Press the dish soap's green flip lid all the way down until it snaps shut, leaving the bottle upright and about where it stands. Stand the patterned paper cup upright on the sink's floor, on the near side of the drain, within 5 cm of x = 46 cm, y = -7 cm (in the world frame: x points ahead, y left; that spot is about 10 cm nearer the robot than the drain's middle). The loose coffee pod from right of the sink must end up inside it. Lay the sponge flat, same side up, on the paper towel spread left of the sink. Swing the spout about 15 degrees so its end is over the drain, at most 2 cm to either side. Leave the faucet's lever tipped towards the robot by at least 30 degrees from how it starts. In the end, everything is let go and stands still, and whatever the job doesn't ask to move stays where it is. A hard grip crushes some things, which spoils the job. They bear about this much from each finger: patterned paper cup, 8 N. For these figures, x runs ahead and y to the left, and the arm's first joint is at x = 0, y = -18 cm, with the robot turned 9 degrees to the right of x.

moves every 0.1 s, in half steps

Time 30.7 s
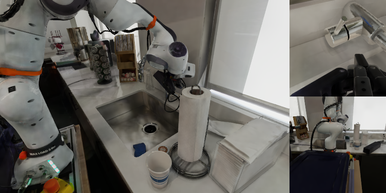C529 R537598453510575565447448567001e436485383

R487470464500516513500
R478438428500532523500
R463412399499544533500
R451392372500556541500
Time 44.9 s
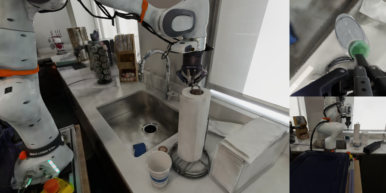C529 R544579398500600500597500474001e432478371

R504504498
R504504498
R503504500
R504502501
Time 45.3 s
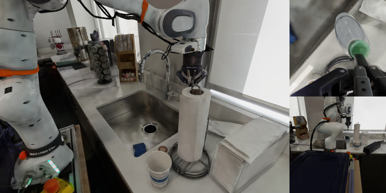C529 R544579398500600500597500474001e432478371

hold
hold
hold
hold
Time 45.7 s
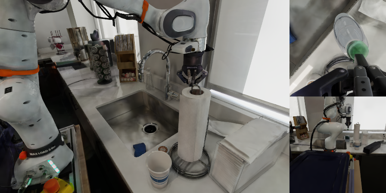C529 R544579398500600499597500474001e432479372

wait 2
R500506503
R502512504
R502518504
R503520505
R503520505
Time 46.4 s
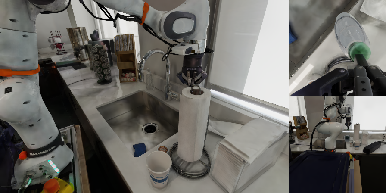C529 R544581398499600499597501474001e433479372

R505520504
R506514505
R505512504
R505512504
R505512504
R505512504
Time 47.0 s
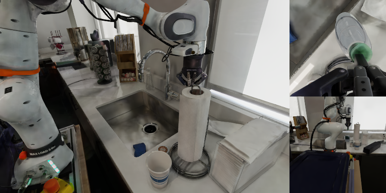C529 R544582398499600498597501474001e433479373

R505512504
R503512502
R500512500
R497512500
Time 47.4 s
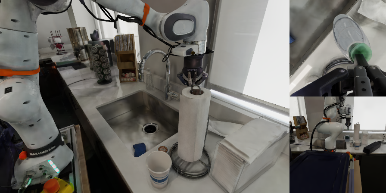C529 R545582399501600499597499474001e433479373

R496512499
R493512499
R493512499
R493512499
R491500498
R488490496
R487466494502496501500
R485444496502494501500
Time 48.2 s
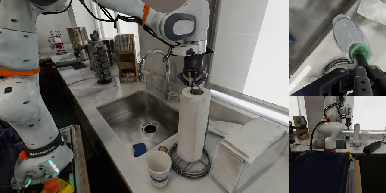C529 R546582399501600499597499474001e433479372

R485440496503464500500
R483440496501436498500
R481446495500412497500
R478456493498402496500
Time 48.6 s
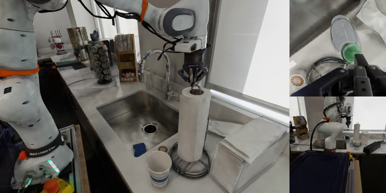C529 R546577399503600501600497502001e431478371

R475462490495396493500
R476466488495394491500
R474468487494394488500
R472468488493394489500
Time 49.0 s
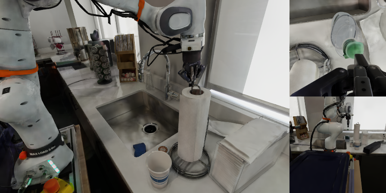C529 R545576399506600501586494550001e429476369

R468468485492394488500
R464468484490394487500
R459470480486394486500
R452472477483394486500
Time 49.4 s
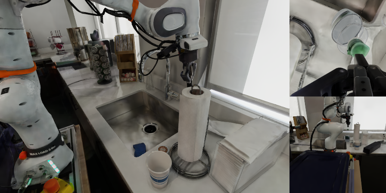C529 R543574398511599501556493583001e425474366

R443478472480394487500
R435482469478394485500
R424492460476396486500
R415500455473396486500
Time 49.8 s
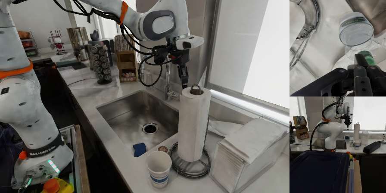C529 R536575394518598497502503600001e417471362

R406512448469398488500
R401520444468398489500
R398530442465400493500
R399536440462400493500
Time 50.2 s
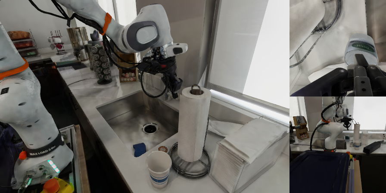C529 R524582386524597490455520587001e408468356

R405540440461402494500
R411542442461402497500
R418544445459402500500
R427542447458402502500
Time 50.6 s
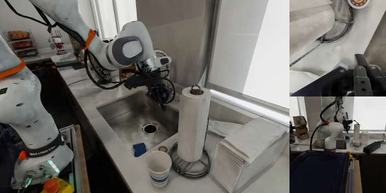C529 R512592378530594483421535551001e402467352

R439542451458404505500
R448540453457404506500
R458538456457406509500
R467536458456406511500
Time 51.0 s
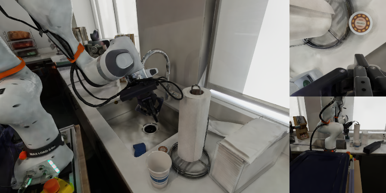C529 R504600372535591478407536502001e401467351

R477536461454406512500
R485536465453408514500
R492536468453408517500
R500536472452410518500
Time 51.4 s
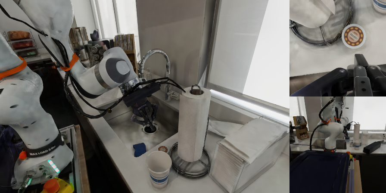C529 R499607367539588474415523453001e404467352

R507530475455418518500
R513524477459426516500
R519512482469442513500
R525504484475454508500
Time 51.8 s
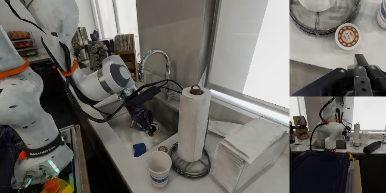C529 R498613365540587471435505425001e408468354

R527494488485470503500
R527490491490482500500
R525488492494488498500
R525486492494490498500
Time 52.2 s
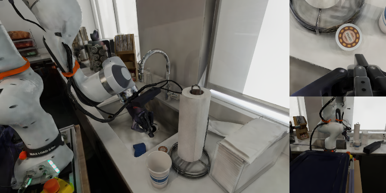C529 R498613365540587471440501420001e410468354

R525486492497492498500
R525484492497494498500
R521486493497494498500
R512492497
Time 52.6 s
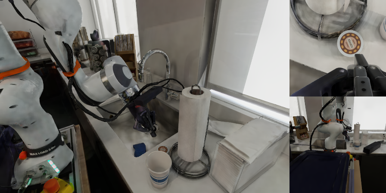C529 R501612364542586470443500418001e410468354

R506496499
hold
hold
hold
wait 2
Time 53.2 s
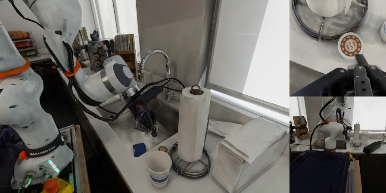C529 R501612364543586470443500418001e410468354

R504514498500502500540
R513530493500502500540
R520546488500502500540
R527558486503504500540
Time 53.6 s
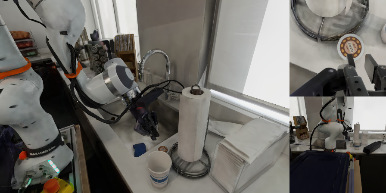C529 R502614362543585470445499417026e413469355

R531564487503504500540
R532566485503506500538
R532562485503506500529
R531560487503506500520
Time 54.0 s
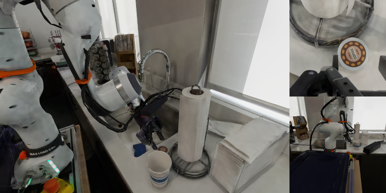C529 R506622360543585470445499417062e424473359

R528554487503506500511
R527548488503506500500
R521534493504506498500
R514522498504504498500
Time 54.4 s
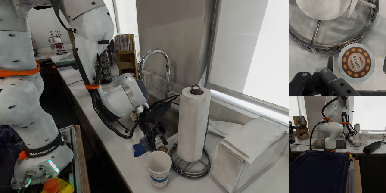C529 R509628358542585469445498417068e431476362

R509512502504504498500
R506504502506504499500
R505502504504506498500
R504500501504506498500
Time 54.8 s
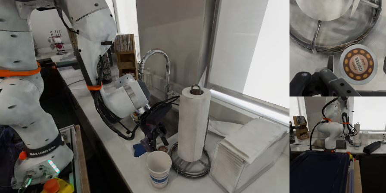C529 R509629358542585470444498417068e433477362

R502502501504504498500
hold
R500502503
hold
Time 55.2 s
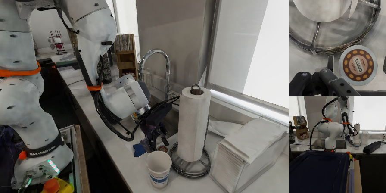C529 R509629358542586471443500418068e433477362

hold
hold
hold
hold
hold
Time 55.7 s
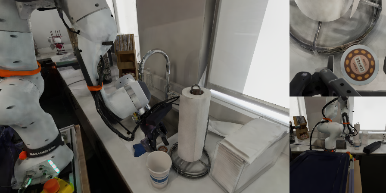C529 R510629358543586471443500418068e433477362

R500500500500500500460
R500500500500500500460
R500500500500500500460
R500500500500500500460
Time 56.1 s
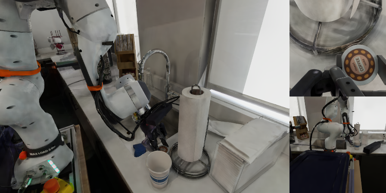C529 R510629358543586471443500418049e433477362

R500500500500500500460
R500500500500500500460
R500500500500500500460
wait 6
R489480507
R480460512
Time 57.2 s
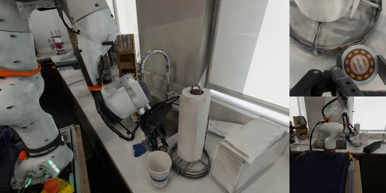C529 R510629358543586471443500418049e432477361

R466412514496494502490
R452370513492486504490
R438332504488478506490
R427312493483474505490
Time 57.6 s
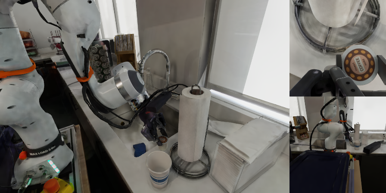C529 R509614361543586472448498414049e417471356

R413306484485470509490
R405312481486468514490
R401320477491464518490
R399328476497462523490
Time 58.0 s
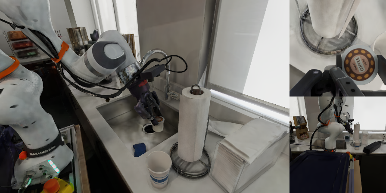C529 R505585358544585471461489409049e385469342

R407346459517472524490
R416362448533482523490
R437414437548508510490
R459456436557530496490
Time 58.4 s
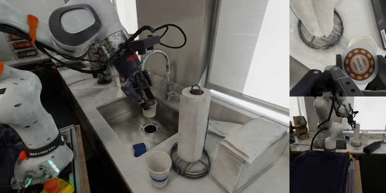C529 R498562347542589482461500408049e361479327

R481528437546542488490
R496586438531550484490e502488530
R506640454505536491490
R512674466484520500490
